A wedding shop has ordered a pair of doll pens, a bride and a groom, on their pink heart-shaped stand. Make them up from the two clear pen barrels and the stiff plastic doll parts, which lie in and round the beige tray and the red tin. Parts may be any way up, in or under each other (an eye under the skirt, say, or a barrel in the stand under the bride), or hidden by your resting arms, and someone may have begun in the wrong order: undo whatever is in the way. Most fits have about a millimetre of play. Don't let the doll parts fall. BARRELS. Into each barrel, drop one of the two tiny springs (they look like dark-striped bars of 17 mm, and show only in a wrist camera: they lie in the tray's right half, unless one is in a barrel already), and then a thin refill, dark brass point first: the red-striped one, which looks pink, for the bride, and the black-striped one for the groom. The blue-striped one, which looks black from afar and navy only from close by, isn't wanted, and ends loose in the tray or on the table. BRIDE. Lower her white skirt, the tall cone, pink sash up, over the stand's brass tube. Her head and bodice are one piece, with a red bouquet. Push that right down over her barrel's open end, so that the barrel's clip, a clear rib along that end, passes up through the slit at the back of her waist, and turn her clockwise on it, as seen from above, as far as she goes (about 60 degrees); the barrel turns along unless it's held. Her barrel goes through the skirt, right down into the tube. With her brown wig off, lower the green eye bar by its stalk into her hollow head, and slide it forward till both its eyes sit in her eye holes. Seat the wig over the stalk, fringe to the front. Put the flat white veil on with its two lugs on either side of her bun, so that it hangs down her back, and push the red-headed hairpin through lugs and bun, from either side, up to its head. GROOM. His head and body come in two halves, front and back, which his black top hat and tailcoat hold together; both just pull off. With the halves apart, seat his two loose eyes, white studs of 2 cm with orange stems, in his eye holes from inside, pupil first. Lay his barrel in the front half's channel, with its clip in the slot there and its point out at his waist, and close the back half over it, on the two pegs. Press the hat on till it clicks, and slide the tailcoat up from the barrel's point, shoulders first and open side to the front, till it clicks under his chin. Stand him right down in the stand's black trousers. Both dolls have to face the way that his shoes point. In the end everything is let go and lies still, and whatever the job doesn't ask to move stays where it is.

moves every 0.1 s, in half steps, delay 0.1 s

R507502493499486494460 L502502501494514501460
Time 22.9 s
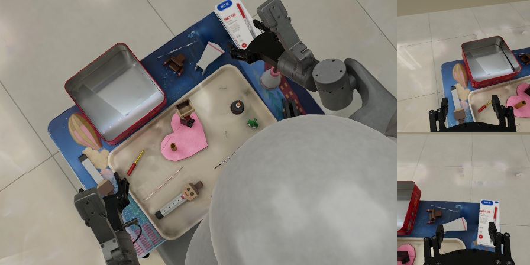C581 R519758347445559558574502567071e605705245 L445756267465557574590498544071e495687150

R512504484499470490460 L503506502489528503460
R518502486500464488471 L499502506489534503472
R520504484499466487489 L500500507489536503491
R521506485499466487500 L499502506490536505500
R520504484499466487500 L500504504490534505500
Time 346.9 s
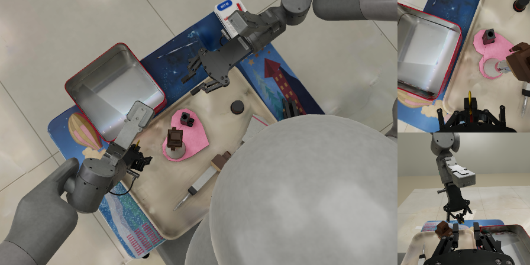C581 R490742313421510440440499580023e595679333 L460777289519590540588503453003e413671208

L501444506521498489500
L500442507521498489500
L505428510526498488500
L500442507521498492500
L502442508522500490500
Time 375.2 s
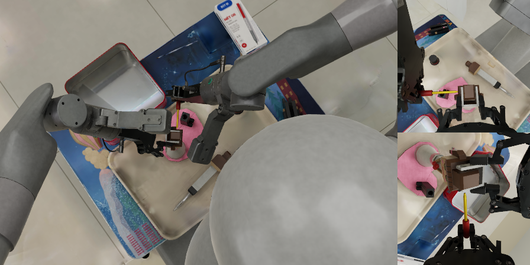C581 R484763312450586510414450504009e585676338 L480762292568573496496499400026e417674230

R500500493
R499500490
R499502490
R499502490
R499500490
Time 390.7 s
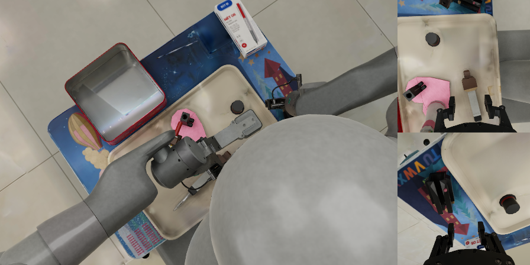C581 R546794318491596526401495486038e611680323 L506780284529594517559496419048e428694227

R543522506502492489500 L506550494497488505500e523522505
R520508503 L503542495499492506500
R508502503 L505542496499490506500
R504500500 L506538494498490503500
L502530497498492503500
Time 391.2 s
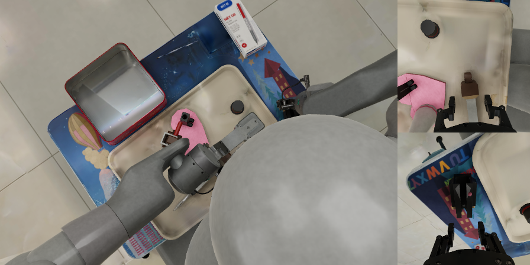C581 R553797319495596527402500482038e612679323 L508792283522596519567499426048e435701227

L501524498498494503500e509506508
L504520498e507502511
L498516499501496503500
L496516500
L501514498e505502508
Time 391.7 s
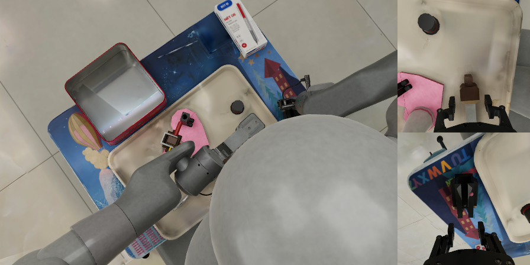C581 R553797319496596527402501482038e612679323 L508797283520596519571500429048e438703227

L501514498499496502500
L498514499
L499510497
L498504499
Le499496509
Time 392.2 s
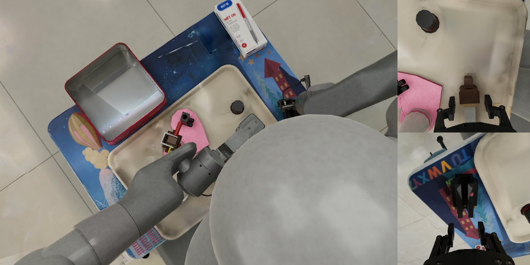C581 R553797319496596527402501482038e612679323 L509800283519596519572500431048e439704228

Le499496509
L496502502
hold
hold
hold
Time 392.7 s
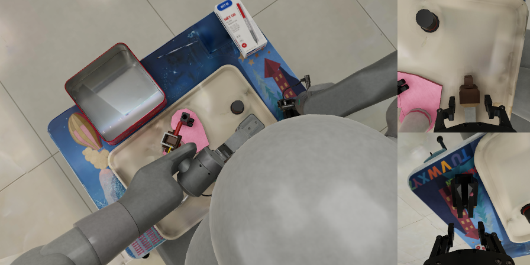C581 R553797319496596527402501482038e612680323 L509800283518596519572500431048e439704229

hold
R499518502 L501520498
R500532504 L501536498
R499528502 L501532494499500502500
R500524500 L501526494
R497524501 L502524497
R497524501 L500522496
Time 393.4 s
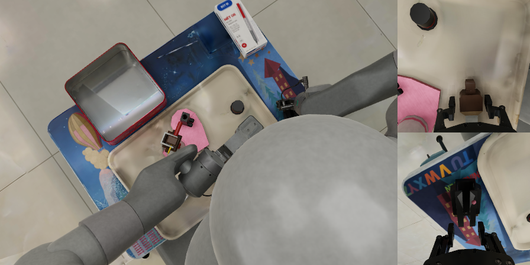C581 R553803320496596527402501482038e610682323 L508806283518596520572501431048e441705230

R498514499 L502514497
R498510499 L502506497
R498512499 L502504497
R498514499 L502504497
R498514499 L503504495
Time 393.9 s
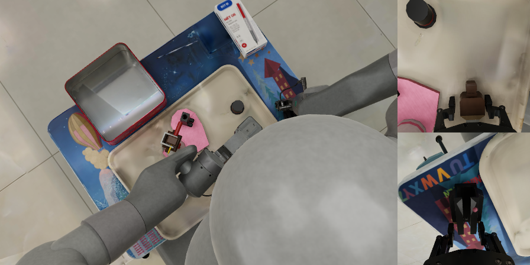C581 R553807321496596527402501482038e609684322 L508809284517596520573501431048e442706230

R498510499 L503504495
R497508498 L502502497500502500492
R497508498 L502502497500502500492
R498506496499502502493 L502500497498502499479
R499502497499502502493 L501500498498500499483
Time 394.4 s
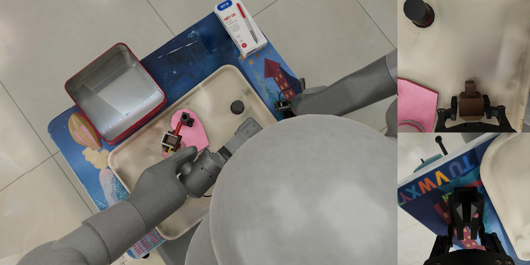C581 R553809321495596527402500482037e608686322 L509809283518596520572501431039e442706230

R500500500499500502479 L500500500500500500489
R499500502500500500482 L500500500500500500489
R499500502498500499488 L500500500500500500489
R497500501500500500489
R497500501500500500489
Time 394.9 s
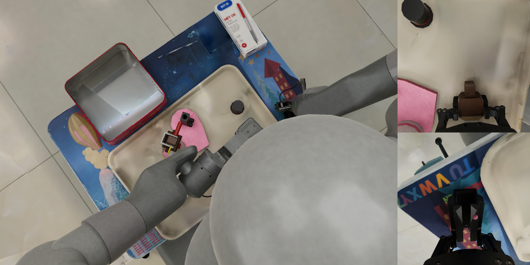C581 R553809321495596526402500482027e608685322 L509809283518596519572501431036e442705230

hold
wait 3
R497474498498502503490 L500468500501502498490
R492446497496506507490 L500436500503504495490
R483454497492512516490 L499422509508508484490
R474474493490518524490 L498424511510514476490
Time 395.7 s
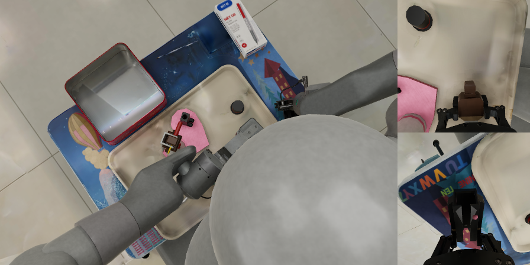C581 R552803320492597524401495485027e611682322 L510801282522595520570498429036e438703229

R485488493492514516490 L494448506508512484490
R486490492492512516490 L496448502506512483490
R477488488488518523490 L503434499509514475490
R485490493492514516490 L492448505508510484490
R485490493492512516490 L496448502506512483490
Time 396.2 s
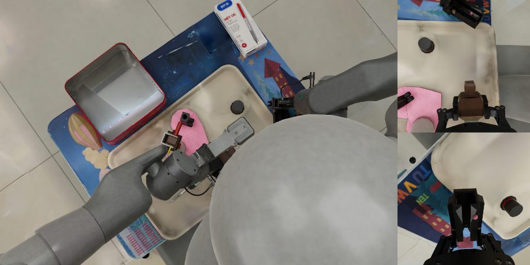C581 R546800317477596517403476500027e615678321 L510786284543587523561491421036e426692226

R477486488488518523490 L503432502509516475490
R485490493490514515490 L495450504509510482490e478476472
R486490492490512515490 L496450502509510482490e483480471
R479486489488516523490 L504432500509514475490
R488490493492512516490 L497446505508510484490
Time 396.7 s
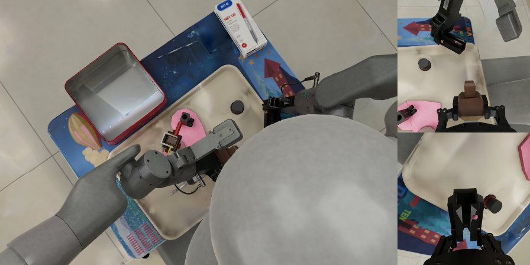C581 R539796314462592511410460516027e618676320 L511772283562575522549486414036e420685221

R488492493490512515490 L496448507509510482490
R479488489486516519490 L501432503511514474490
R487492494489512514490 L493448507511508483490
R485490493488512516490 L494450506511506483490
R479488492483514520490 L501432503515510476490
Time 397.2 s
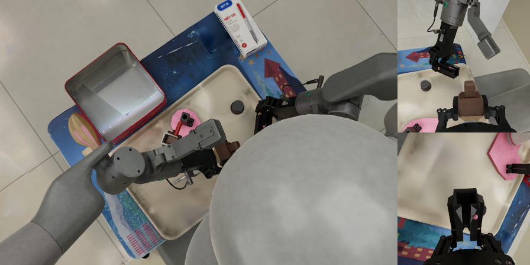C581 R534794312448585507420449531027e620675318 L511757284576561522537486408036e416679216

R487492494487510513490 L497448505512506481490e497498475
R487492494487510513490 L497448505512506481490e500502474
R479486489481512519490 L500436500516508475490
R485492493484510514490 L498452503512504481490
R484492492484510514490 L496452502511504483490
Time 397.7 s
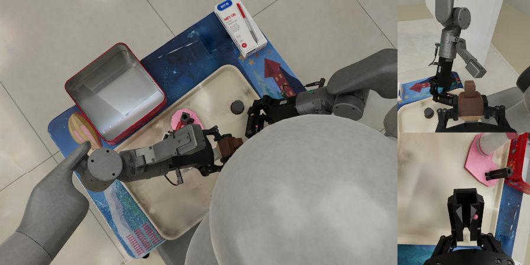C581 R529791309436577500432444548027e621676317 L512742285588541522528491405036e416678211

R477488488481512519490 L499434502515508476490
R482490491486510515490 L496450502512506481490
R482492491484510514490 L499452502512504481490
R477488488478512519490 L502436501516506475490
R484492492486510515490e502516485 L499452502513506482490
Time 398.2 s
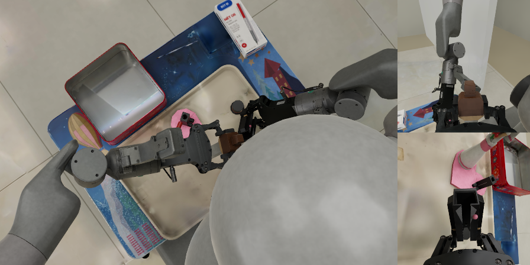C581 R524788306425566496446444563027e620678316 L512727285596520521522497402036e416679210

R482492491484510514490e501518484 L503456511513506482490
R474484486476512520490 L508442517517508473490e516532512
R471484486472512522490 L522462537519506469490e530556535
R472486485473508521490 L532486555520502468490
R482494491483504513490 L524498536512502481490
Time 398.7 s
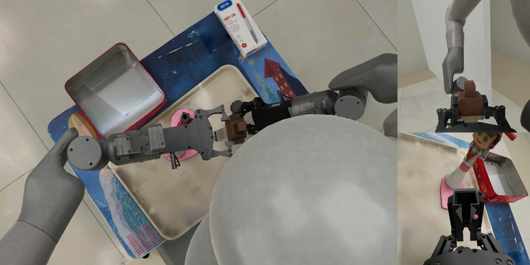C581 R517784303414551491463451579027e619684313 L515716291598495517518508402036e419685214

R481492493481504512490 L509502513
R474486489472506518490
R469484485470506521490
R471486486470506521490
R472488487472506518490
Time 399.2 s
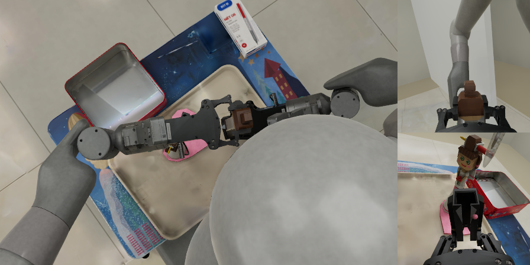C581 R510780300407533485474466590027e615690311 L517716294598489516518510402036e423690219

R477490488477504514490
R481492488481502512490
R489496495490502508490
R492498495491502506490
R492496495490502505490
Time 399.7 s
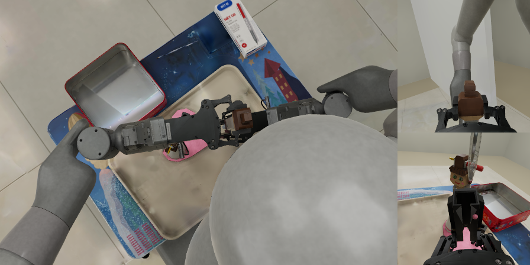C581 R505778298403519484480479596027e610696309 L517716294598489516517510402036e423690219

R491496492490502505490
R492494495490502508490e493516484
R490494494490500508490e493516484
R490496496490502505490
R495498497495502504490
